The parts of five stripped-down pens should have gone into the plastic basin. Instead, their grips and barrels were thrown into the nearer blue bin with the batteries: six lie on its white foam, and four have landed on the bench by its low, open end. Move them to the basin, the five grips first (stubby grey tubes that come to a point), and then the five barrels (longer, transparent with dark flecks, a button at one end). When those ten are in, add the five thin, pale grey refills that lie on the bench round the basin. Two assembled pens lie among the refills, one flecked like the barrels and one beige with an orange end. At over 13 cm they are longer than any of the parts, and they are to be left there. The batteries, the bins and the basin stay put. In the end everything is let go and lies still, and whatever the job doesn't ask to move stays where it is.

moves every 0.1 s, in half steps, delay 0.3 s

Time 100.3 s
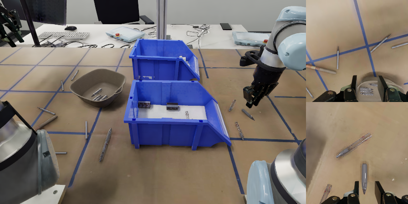C542 R588616369500600500593500537027 L371568406523597498531495595034

R500546497
R500538497
R499536498
R499534498
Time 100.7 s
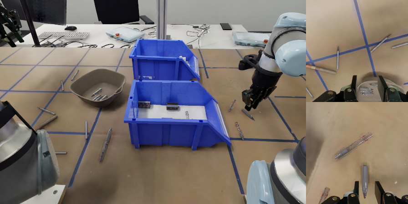C542 R588620369500600500593500537027 L371568406523597498531495595034

R499532498
R499524498
R499516498
R499510498
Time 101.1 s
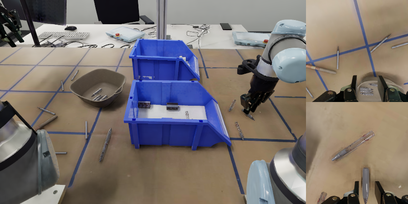C542 R588625369500600500593500537027 L371568406523597498531495595034

R499506498
R499504498500502500473
R500502500500502500473
R500500500500502500473
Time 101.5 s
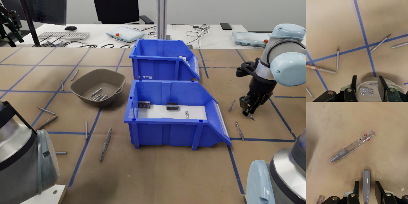C542 R588627369500600500593500537027 L371568406523597498531495595034

hold
R500498500500500500484
R500498500500500500491
R500498500500500500491
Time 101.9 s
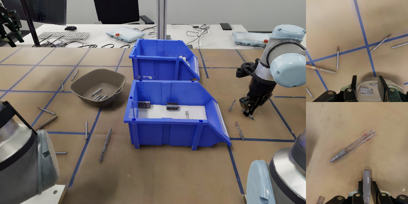C542 R588627369500600500593500536013 L371568406523597498531495595034

R500498500500500500491
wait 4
R501490502
R501482502
R500474500
R500468500
R500464500500504500491
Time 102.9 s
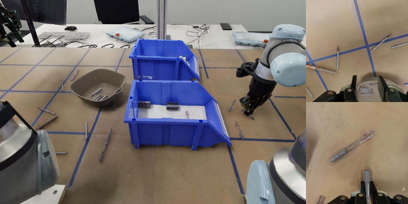C542 R588627368500600500593500536009 L371568406523597498531495595034

R500462500500508500491
R500464500500520500491
R500464500500532500491
R500474500500528500491
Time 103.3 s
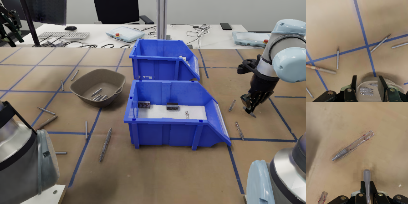C542 R588623369500600500593500536009 L371568406523597498531495595034

R500482500500522500491
R500490500500512500491
R500496500500506500491
hold
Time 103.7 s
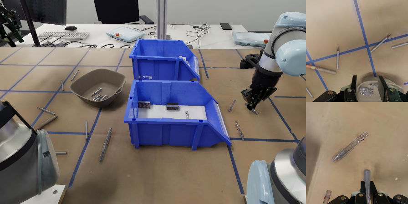C542 R588619369500600500596500526009 L371568406523597498531495595034

hold
hold
R494496505
R478482521500504500491
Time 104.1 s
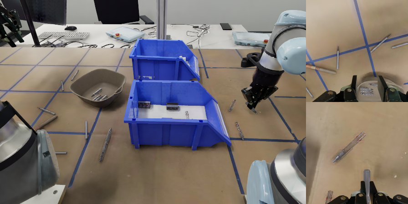C542 R588618369500600500597500522009 L371568406523597498531495595034

R453462544500508500491
R419434569500512500491
R380406589500516500491
R339380599498520501491
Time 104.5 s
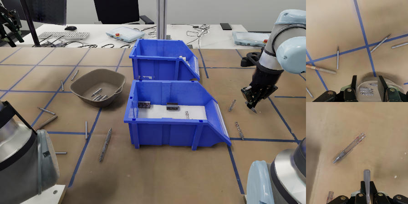C542 R587617370500600500598500522009 L371568406523597498531495595034

R302354598498522501491
R336382574500518500491
R311366560500520500491
R291352542500522500491
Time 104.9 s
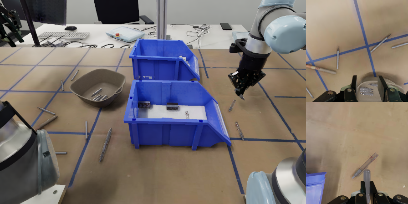C542 R575607380500600500599500515009 L371568406523597498531495595034

R331380528500516500491
R310364514500518500491
R299356495500518500491
R289348477500520500491
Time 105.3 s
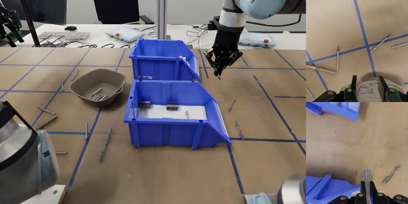C542 R552591388500600500600500506009 L371568406523597498531495595034

R333380477499516498491
R345388466499514498491
R370404463499512498491
R397424466500510500491
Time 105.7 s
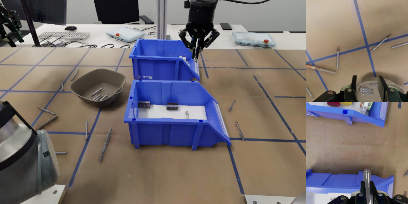C542 R529573389500600500600500498009 L371568406523597498531495595034

R430448474500506500491
R457470484
R477486492
R489494495
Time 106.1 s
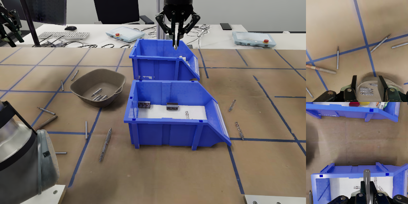C542 R513561385500600500600500493009 L371568406523597498531495595034

R494500499
hold
hold
hold
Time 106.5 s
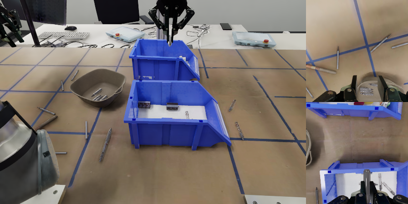C542 R509558383500600500600500492009 L371568406523597498531495595034

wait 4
R492504506500502500491
R465518523500508500491
R422542549500514500491
R371574574500524500491
R317610592500532500491
R272650598500538500491
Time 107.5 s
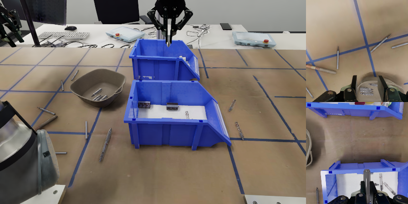C542 R507559384500600500600500491009 L371568406523597498531495595034

R310628575500532500491
R285658564500534500491
R342620540500524500491
R313652531500530500491
